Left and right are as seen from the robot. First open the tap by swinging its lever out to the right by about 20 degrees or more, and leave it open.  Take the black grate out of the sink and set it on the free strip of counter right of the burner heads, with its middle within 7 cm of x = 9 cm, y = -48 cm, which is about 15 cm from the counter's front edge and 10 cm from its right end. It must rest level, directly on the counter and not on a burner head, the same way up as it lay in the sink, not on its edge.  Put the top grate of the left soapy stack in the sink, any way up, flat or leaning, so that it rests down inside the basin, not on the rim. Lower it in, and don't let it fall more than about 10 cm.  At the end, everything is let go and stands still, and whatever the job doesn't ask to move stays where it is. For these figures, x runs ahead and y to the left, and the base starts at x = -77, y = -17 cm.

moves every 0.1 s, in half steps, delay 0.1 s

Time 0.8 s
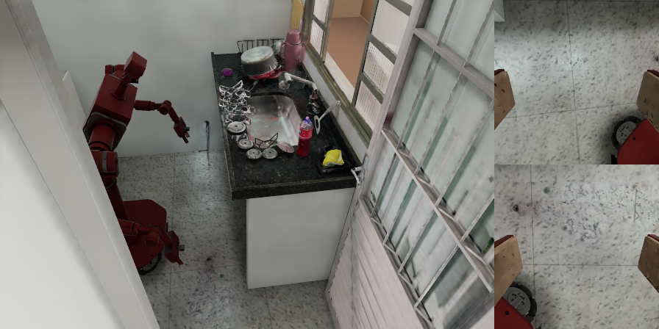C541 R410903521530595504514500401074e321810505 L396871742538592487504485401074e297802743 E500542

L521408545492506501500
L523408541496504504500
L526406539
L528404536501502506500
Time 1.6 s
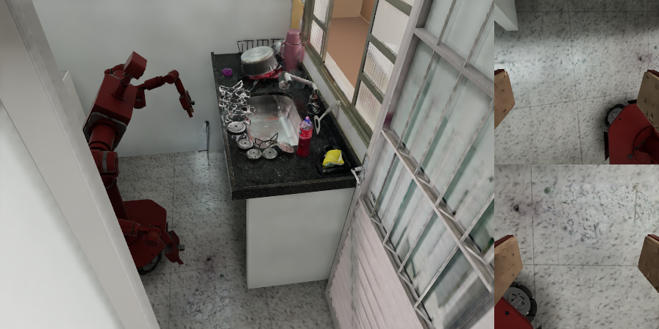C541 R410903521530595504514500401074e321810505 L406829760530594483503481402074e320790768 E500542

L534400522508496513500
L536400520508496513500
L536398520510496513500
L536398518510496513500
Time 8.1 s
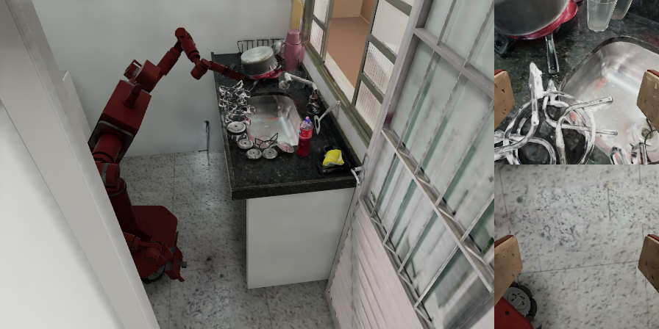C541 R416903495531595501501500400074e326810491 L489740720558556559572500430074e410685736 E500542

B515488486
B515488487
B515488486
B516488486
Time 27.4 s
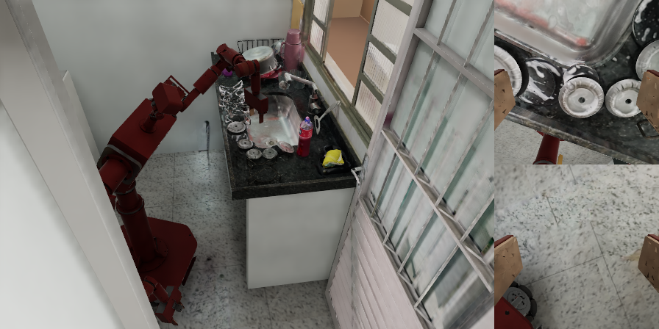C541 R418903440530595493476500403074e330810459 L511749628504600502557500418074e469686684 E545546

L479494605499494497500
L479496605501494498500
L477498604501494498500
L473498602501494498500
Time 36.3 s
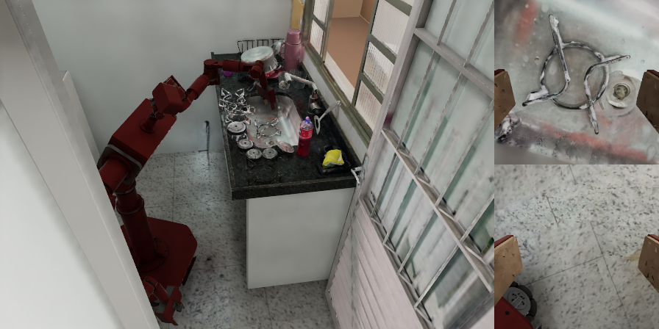C541 R418903440530595493476500403074e330810459 L536786716527596505548491413074e446724722 E545546

L503432512500500491500
L501466507
L502492501
hold
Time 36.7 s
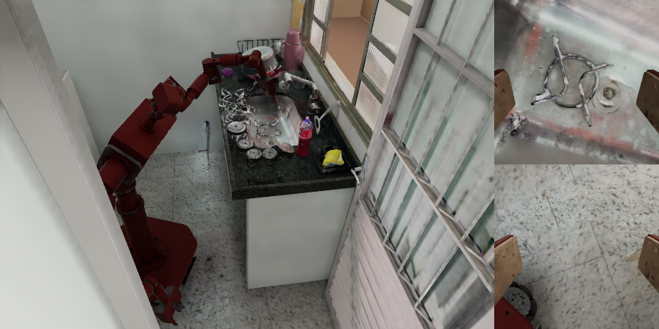C541 R418903440530595493476500403074e330810459 L537774718532595504547488412074e444723723 E545546

hold
hold
hold
hold
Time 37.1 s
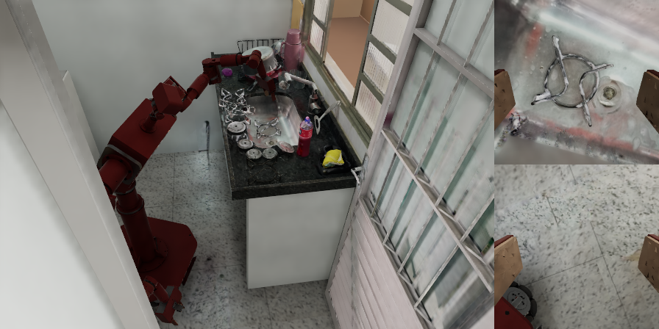C541 R418903440530595493476500403074e330810459 L537774718532595504547488412074e444723723 E545546

hold
hold
hold
hold
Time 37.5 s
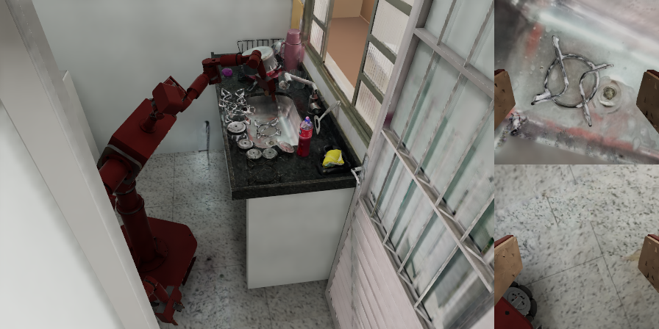C541 R418903440530595493476500403074e330810459 L537774718532595504547488412074e444723723 E545546

hold
hold
hold
hold
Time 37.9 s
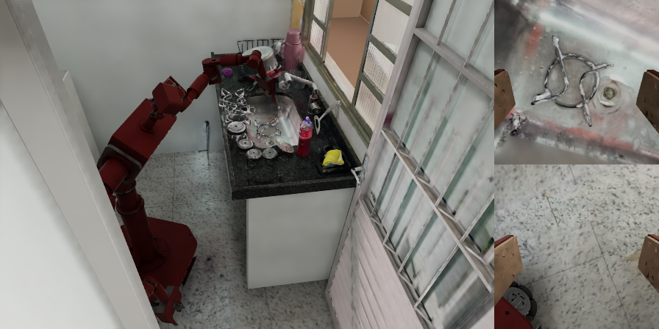C541 R418903440530595493476500403074e330810459 L537774718532595504547488412074e444723723 E545546

done
